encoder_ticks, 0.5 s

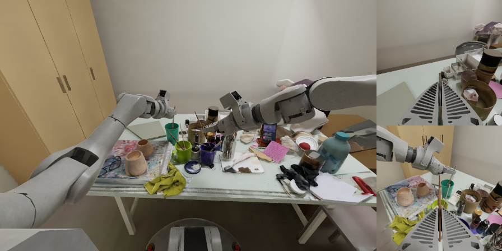R joints 32 -73 -128 -132 94 -20 -12, 310 -44 254, 58 58 -58, 71 -70 0, 5. L joints 42 20 26 -81 -32 52 2, 582 107 202, 83 -27 -49, -34 -94 -6, 4. Base. Camera -237 25 593, 86 0 -50, 0 -100 -1
2410,1218,590,549,3115,1821,1912,5,2520,2270,2343,1126,1685,2642,2074,4,0,0,2048

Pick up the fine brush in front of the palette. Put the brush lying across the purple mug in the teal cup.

2408,1219,590,548,3117,1821,1908,0,2521,2270,2345,1129,1686,2638,2073,0,0,0,2048
